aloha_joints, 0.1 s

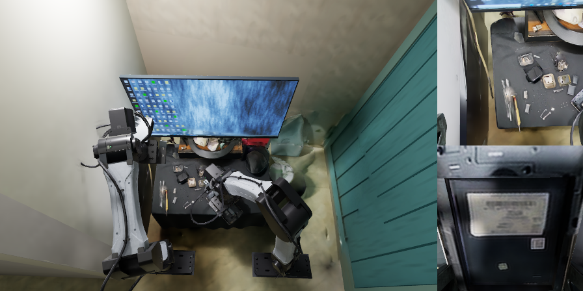R joints 44 105 60 -46 0 1, 217 -5 13, -2 -2 -100, 68 -74 0, 78. L joints 14 77 99 -83 7 12, 282 257 322, 49 0 -87, 0 -100 0, 98. Camera -97 37 982, 53 -1 -85, 2 -100 2
[0.239, 1.350, 1.720, -1.443, 0.119, 0.210, 1.00, 0.760, 1.836, 1.047, -0.807, 0.004, 0.015, 0.79]

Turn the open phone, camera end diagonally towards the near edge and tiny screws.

[0.239, 1.350, 1.720, -1.443, 0.119, 0.210, 1.00, 0.759, 1.813, 1.070, -0.837, 0.004, 0.023, 0.68]
